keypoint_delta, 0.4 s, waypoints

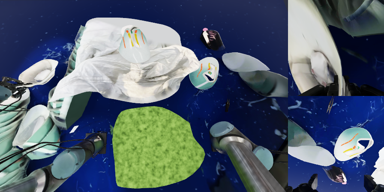R 634 227 131, 0 87 49, -100 2 -3, 87. L -778 535 162, 10 87 48, -12 49 -86, 13. Camera 663, 1 99 16, 100 -1 0

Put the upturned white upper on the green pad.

L500493501502495510499507488
